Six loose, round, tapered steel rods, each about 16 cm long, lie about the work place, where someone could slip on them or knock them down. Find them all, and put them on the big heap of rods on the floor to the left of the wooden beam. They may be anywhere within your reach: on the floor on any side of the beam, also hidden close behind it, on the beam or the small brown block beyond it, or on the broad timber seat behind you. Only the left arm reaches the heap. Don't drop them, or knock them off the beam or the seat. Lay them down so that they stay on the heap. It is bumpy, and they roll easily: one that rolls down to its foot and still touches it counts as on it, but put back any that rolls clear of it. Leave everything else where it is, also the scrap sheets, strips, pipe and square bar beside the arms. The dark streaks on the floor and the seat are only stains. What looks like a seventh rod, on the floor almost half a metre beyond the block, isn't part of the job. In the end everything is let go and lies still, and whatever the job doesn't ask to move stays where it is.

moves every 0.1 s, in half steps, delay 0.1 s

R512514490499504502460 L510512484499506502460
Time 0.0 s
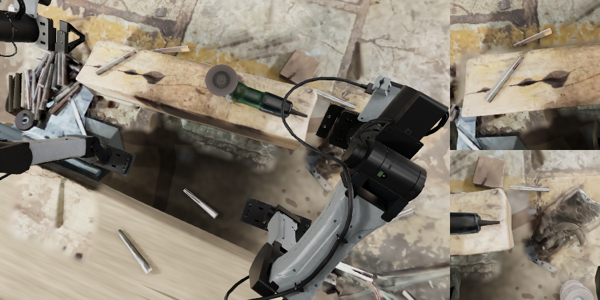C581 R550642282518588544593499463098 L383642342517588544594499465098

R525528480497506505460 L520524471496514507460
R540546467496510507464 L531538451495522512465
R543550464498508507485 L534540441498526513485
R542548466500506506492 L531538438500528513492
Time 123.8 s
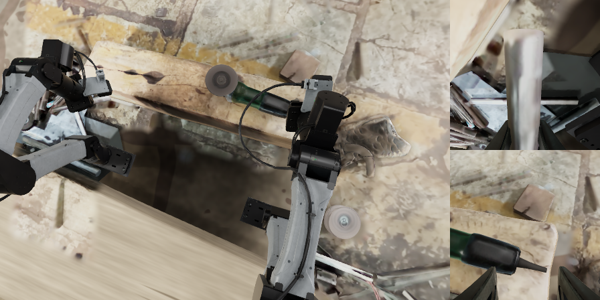C581 R531668303505573568600500492044 L363697315486599502541507409020

L417498538516486505490
L419500537516486504490
L419498542518486503490
L417494544520486504490
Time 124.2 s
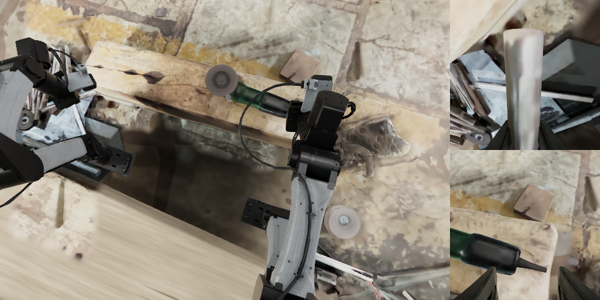C581 R531668303505573568600500492044 L350700318485599503553511416020

L417492550522486504490
L415486557524486503490
L414482560526484504490
L412482560526484504490
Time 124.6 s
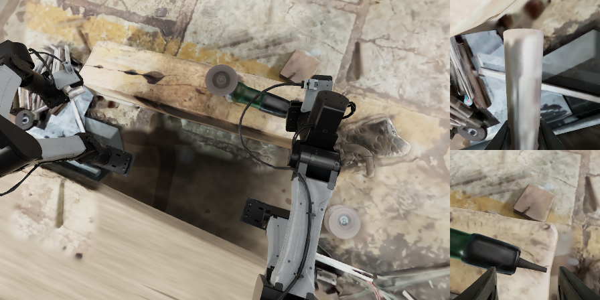C581 R531668303505573568600500492044 L337704321486599503563511423020

L409484559526482504490
L411484557526482504490
L409486557527480506490
L407484558527480506490
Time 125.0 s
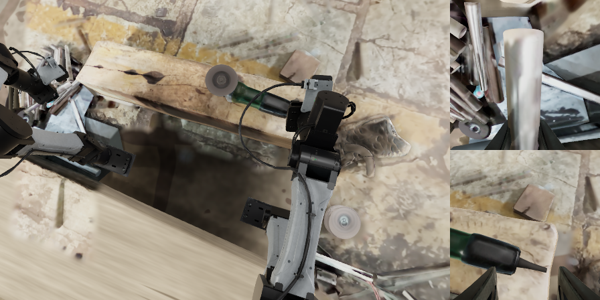C581 R531668303505573568600500492044 L324707326487599507573515433020

L406484556525480507490
L402482557525480507490
L402482555525478507490
L404482554525476505490
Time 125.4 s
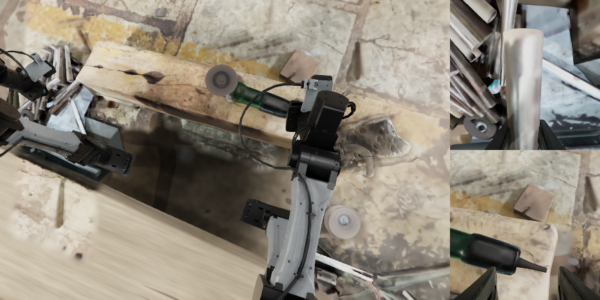C581 R531668303505573568600500492044 L311710330487599510580517442020

L403484553525476505490
L403486553525474505490
L405486552525474505490
L403486551525474505490
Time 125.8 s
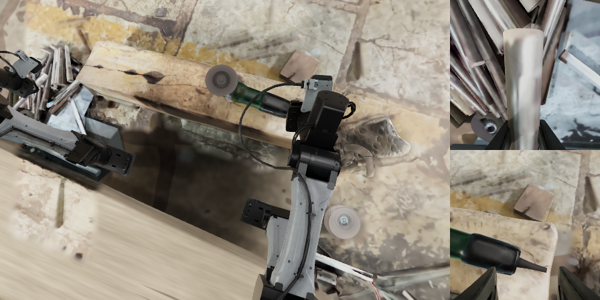C581 R531668303505573568600500492044 L298714334486598513587518454020

L403484551525474505490
L403482551525474505490
L403484551525474505490
L402486549524474503490
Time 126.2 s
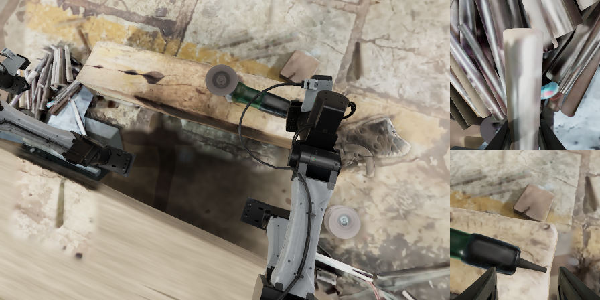C581 R531668303505573568600500492044 L285718339486598516592519466020

L404486548524474503490
L405488546524474503490
L407490545523474501490
L411490544523474501490
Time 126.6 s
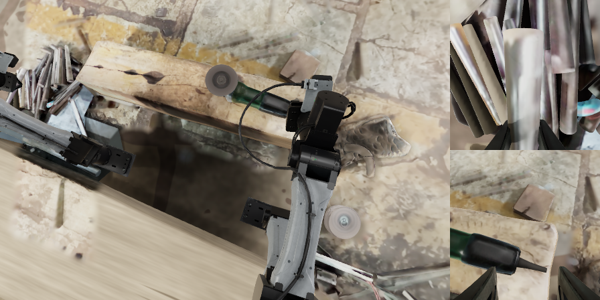C581 R531668303505573568600500492044 L271723343485597520596519480020

L414496541521476502490
L426500537519478500490
L435498534517482501490
L447492531517486501490
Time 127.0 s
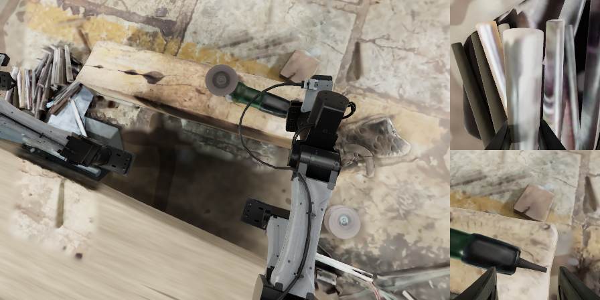C581 R531668303505573568600500492044 L260730347483596522598519492020

L462486526515490502490
L470482524516492504490
L474480525514494506490
L472478525514496506490
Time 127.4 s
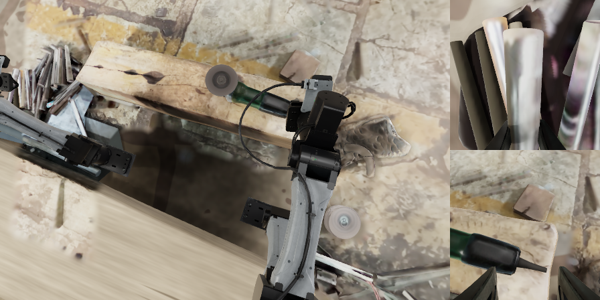C581 R531668303505573568600500492044 L257736347485596523599516497020

L469476528515496508490
L467474529516496510490
L464472528514496510490
L464470528514498512490
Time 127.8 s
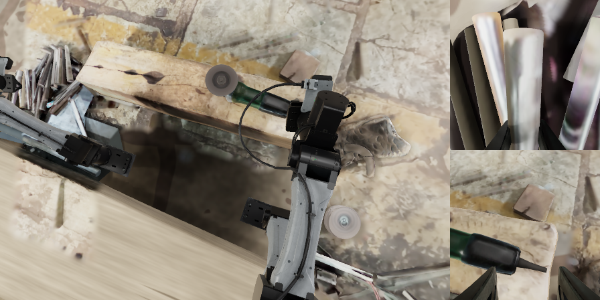C581 R531668303505573568600500492044 L257739347486597522599514498020

L464466528514498512490
L468462524514498510490
L468458524514498510490
L470458524514498510490
